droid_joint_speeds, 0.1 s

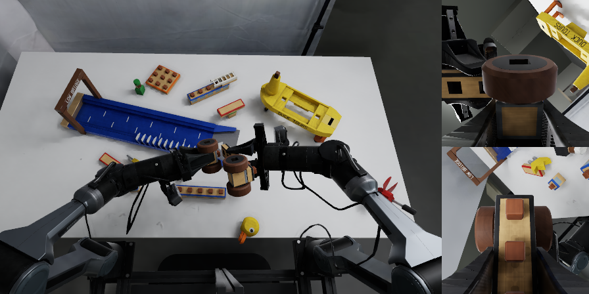R joints 33 75 -40 80 57 20, 218 -44 247, 15 92 -36, -70 -16 -70, 31. L joints -27 78 -29 62 -55 95, 230 21 227, 32 -94 -12, 64 31 -70, 31. Camera -6 2 851, 38 -2 -92, -1 -100 2

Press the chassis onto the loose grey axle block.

[0.00, 0.00, 0.00, 0.00, 0.00, 0.00, 1.00, -0.08, 0.02, -0.02, -0.07, 0.04, 0.03, 1.00]
